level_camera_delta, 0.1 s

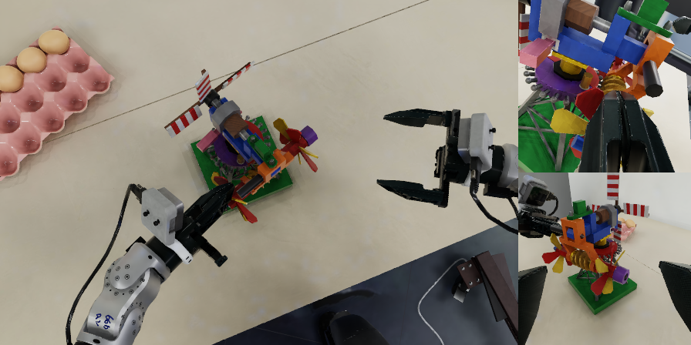R 162 634 213, -98 5 17, 17 1 99, 81. L -42 681 173, 68 8 73, 70 -36 -62, 0. Camera 829, 0 96 28, 100 0 0

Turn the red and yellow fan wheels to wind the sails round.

R500500500500500500501 L522510482499501500500
